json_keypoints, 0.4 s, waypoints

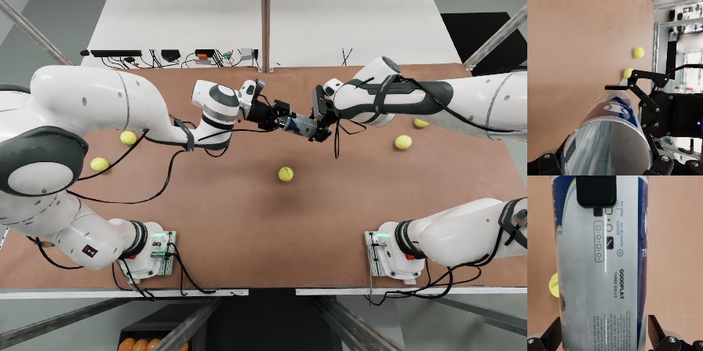R 411 -162 216, -1 46 -89, 100 1 0, 89. L 410 -76 281, 1 -89 -47, 2 -46 89, 75. Camera -52 15 936, 35 1 -94, 0 -100 -1
{"right": {"points": [411.4, -217.1, 322.4, 355.9, -163.1, 215.7, 465.1, -161.6, 215.6]}, "left": {"points": [408.9, 30.2, 336.5, 411.3, -98.2, 322.9, 409.2, -53.8, 238.4]}}

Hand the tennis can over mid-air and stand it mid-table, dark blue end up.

{"right": {"points": [411.0, -244.3, 370.0, 356.0, -190.6, 262.9, 465.2, -189.2, 263.2]}, "left": {"points": [408.0, 27.4, 366.5, 409.6, -78.4, 303.5, 408.8, -40.3, 263.6]}}
